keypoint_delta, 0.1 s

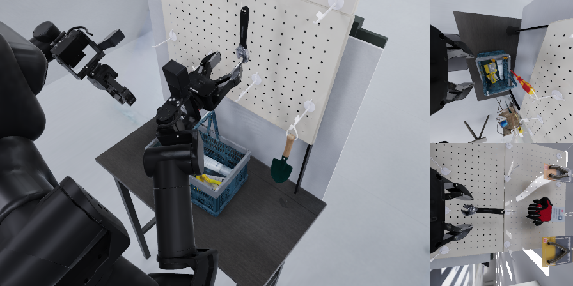R 31 481 677, 63 -27 73, 76 0 -65, 61. L -261 678 768, 57 82 -9, 59 -48 -64, 61. Camera 1013, 0 75 66, 100 0 0

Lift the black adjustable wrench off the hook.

R495495501505500497497500502 L506496510482508479485507469
